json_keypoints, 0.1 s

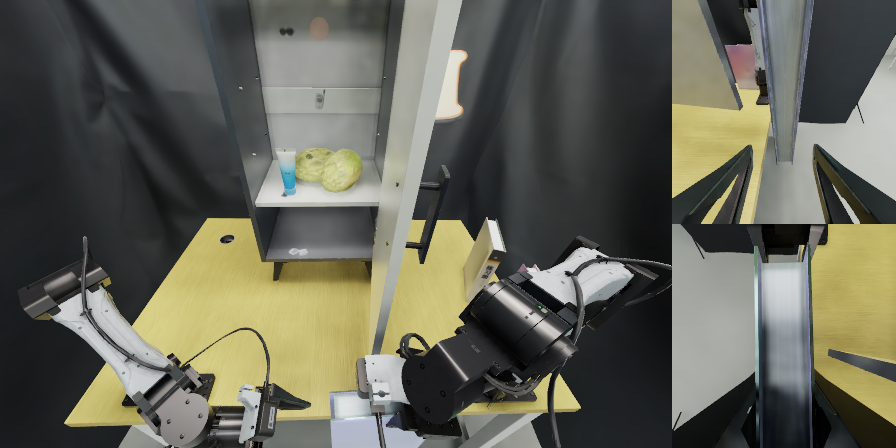R -118 -93 263, -1 46 -89, 100 5 2, 36. L -119 50 178, 4 -98 -20, -100 -4 -1, 63. Camera -250 -5 723, 79 -1 -61, -1 -100 0
{"right": {"points": [-116.8, -148.5, 369.2, -145.7, -94.6, 262.2, -89.4, -92.0, 263.2]}, "left": {"points": [-123.4, 167.2, 202.0, -160.5, 48.3, 177.2, -77.2, 51.3, 178.0]}}

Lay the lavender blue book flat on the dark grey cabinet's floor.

{"right": {"points": [-116.4, -149.6, 373.8, -128.5, -92.2, 268.6, -108.5, -91.1, 268.8]}, "left": {"points": [-123.5, 167.1, 202.0, -160.9, 48.2, 177.3, -77.3, 51.2, 178.0]}}
